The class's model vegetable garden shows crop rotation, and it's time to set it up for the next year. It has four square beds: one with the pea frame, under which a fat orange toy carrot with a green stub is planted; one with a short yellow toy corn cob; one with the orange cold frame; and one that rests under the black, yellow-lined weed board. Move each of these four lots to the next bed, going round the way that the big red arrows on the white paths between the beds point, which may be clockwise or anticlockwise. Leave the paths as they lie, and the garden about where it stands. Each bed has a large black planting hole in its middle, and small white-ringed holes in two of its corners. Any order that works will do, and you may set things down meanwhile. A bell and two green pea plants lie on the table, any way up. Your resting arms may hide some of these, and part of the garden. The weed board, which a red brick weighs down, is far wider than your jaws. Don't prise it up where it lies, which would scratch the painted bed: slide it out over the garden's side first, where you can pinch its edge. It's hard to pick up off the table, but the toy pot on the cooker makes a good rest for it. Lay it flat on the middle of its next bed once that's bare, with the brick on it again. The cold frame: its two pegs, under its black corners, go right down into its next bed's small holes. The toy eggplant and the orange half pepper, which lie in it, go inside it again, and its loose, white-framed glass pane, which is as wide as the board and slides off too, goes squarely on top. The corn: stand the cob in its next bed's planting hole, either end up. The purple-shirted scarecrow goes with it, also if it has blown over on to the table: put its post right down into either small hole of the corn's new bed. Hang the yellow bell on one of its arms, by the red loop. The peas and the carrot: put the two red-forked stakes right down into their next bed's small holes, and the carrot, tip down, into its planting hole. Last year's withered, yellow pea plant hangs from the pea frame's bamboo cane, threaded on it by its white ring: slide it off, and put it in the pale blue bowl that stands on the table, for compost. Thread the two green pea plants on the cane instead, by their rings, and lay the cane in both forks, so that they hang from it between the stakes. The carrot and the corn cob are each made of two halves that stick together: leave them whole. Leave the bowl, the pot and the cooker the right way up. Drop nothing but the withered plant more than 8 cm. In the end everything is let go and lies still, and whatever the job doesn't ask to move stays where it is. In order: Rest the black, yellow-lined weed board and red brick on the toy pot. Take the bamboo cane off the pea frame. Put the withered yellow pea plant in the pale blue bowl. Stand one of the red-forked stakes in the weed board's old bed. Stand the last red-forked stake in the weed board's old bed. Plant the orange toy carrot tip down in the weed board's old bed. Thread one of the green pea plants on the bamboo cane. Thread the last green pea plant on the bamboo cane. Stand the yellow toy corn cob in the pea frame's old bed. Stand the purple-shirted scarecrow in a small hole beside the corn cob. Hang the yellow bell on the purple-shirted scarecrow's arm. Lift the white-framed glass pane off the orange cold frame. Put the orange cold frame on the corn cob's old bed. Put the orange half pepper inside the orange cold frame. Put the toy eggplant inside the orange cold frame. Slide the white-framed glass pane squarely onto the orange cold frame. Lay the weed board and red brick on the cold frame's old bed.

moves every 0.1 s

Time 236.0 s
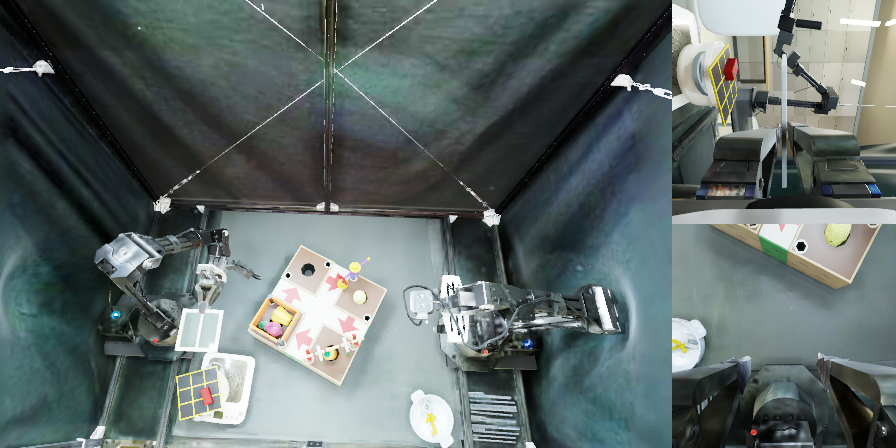C564 R565743306479598502497501400050 L414762310497500400499600500004

L500499499
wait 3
R488504502500502501500
R475506504500504503500
R454513507501507504490
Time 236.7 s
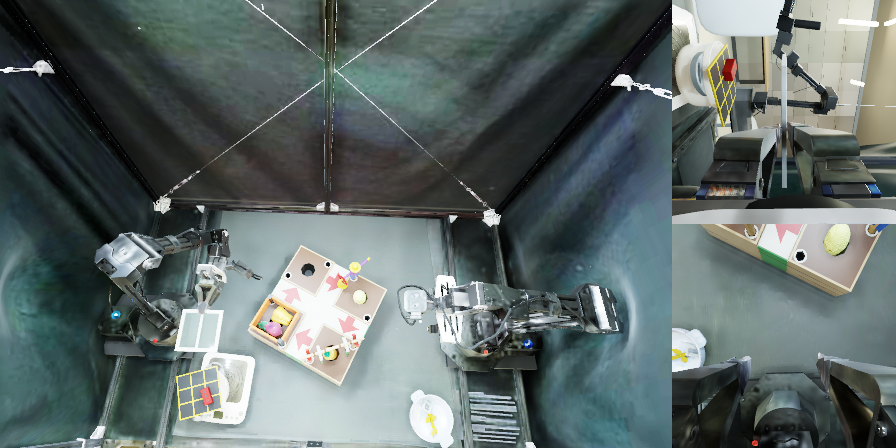C564 R561744306477597502495501400050 L413761310497499400499600499004

R439518510502509506490
R429519512502510507486
R425517513502510508491
R425516514502510509488
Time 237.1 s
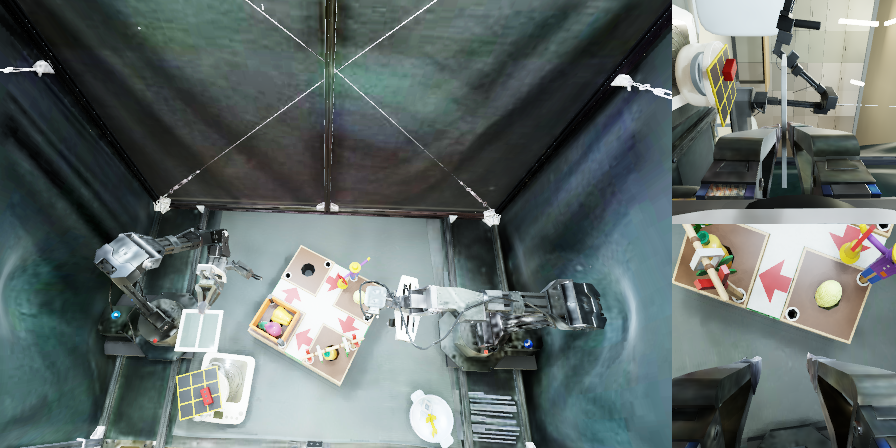C564 R535753310471595507483502402032 L413761310497499400499600499004

R425514514502510510492
R425513515502511510488
R425512515502511510491
R425512516502511509495
